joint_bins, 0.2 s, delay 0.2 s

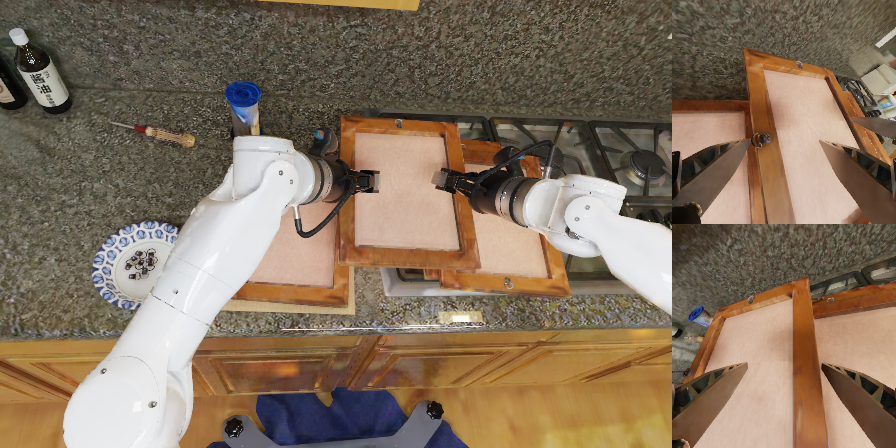R joints 33 -44 -32 -91 158 20 -36, 635 -153 186, 68 24 -69, -5 -93 -37, 85. L joints -2 -53 -13 -70 -130 57 24, 646 37 181, 46 -57 -68, -37 -82 43, 85. Camera 151 199 878, 50 -14 -86, -10 -99 11

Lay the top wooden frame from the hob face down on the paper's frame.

120 107 132 131 134 110 122 253 120 141 150 136 157 128 79 254
